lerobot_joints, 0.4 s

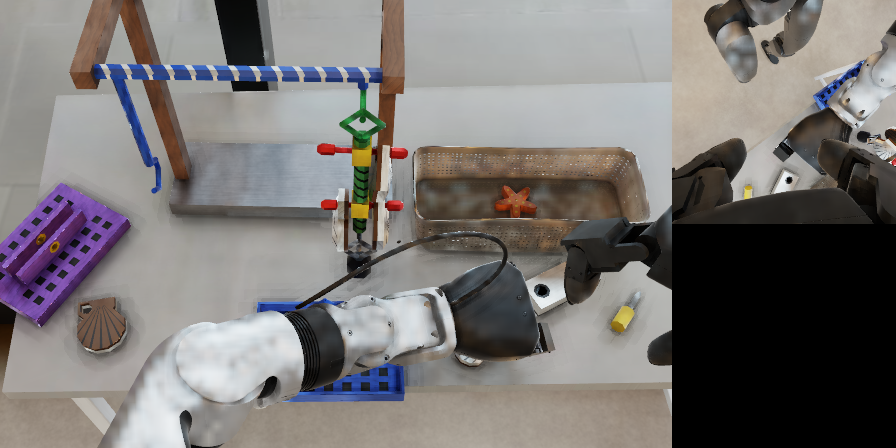R joints -64 -105 73 -7 21 -42 2, 237 -169 233, -13 37 -92, 50 83 26, 52, tips -23 67 126, -22 128 118, -53 60 57. L joints -71 2 -98 44 26 -4 14, 312 -106 15, 26 1 -97, 4 -100 0, 59, tips 6 48 129, 6 117 134, 42 40 58. Camera -3 -1 702, 55 5 -83, 6 -100 -2
{"right_j1.pos": -63.6, "right_j2.pos": -105.4, "right_j3.pos": 72.8, "right_j4.pos": -6.9, "right_j5.pos": 20.7, "right_j6.pos": -42.2, "right_j7.pos": 1.8, "right_grip.pos": 55, "right_thumb_x.pos": -23.5, "right_thumb_y.pos": 66.7, "right_thumb_z.pos": 125.9, "right_index_x.pos": -22.2, "right_index_y.pos": 128.0, "right_index_z.pos": 117.8, "right_middle_x.pos": -53.3, "right_middle_y.pos": 59.9, "right_middle_z.pos": 56.5, "left_j1.pos": -70.5, "left_j2.pos": 2.3, "left_j3.pos": -98.2, "left_j4.pos": 43.6, "left_j5.pos": 25.6, "left_j6.pos": -3.7, "left_j7.pos": 13.8, "left_grip.pos": 63, "left_thumb_x.pos": 5.6, "left_thumb_y.pos": 48.0, "left_thumb_z.pos": 129.1, "left_index_x.pos": 6.2, "left_index_y.pos": 116.6, "left_index_z.pos": 133.7, "left_middle_x.pos": 42.3, "left_middle_y.pos": 40.4, "left_middle_z.pos": 58.5}

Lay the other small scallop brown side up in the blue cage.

{"right_j1.pos": -63.6, "right_j2.pos": -105.4, "right_j3.pos": 72.8, "right_j4.pos": -6.9, "right_j5.pos": 20.7, "right_j6.pos": -42.2, "right_j7.pos": 1.8, "right_grip.pos": 62, "right_thumb_x.pos": -23.3, "right_thumb_y.pos": 67.5, "right_thumb_z.pos": 125.8, "right_index_x.pos": -22.0, "right_index_y.pos": 127.3, "right_index_z.pos": 117.7, "right_middle_x.pos": -53.3, "right_middle_y.pos": 59.9, "right_middle_z.pos": 56.4, "left_j1.pos": -70.0, "left_j2.pos": 2.3, "left_j3.pos": -98.4, "left_j4.pos": 43.6, "left_j5.pos": 25.6, "left_j6.pos": -3.7, "left_j7.pos": 13.9, "left_grip.pos": 60, "left_thumb_x.pos": 5.7, "left_thumb_y.pos": 47.5, "left_thumb_z.pos": 129.1, "left_index_x.pos": 6.2, "left_index_y.pos": 116.6, "left_index_z.pos": 133.7, "left_middle_x.pos": 42.3, "left_middle_y.pos": 40.4, "left_middle_z.pos": 58.4}
